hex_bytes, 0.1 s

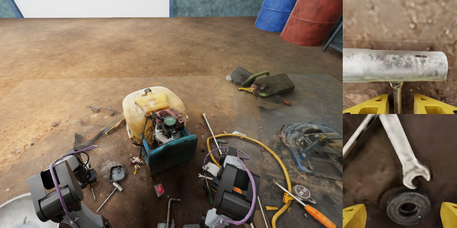R 259 841 307, 0 100 0, 64 0 77, 58. L -419 843 303, 1 100 1, 86 -1 51, 17. Camera 1106, 1 72 70, 100 -1 0

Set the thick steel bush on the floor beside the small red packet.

8017FD816800800800641800800800800800800E1A
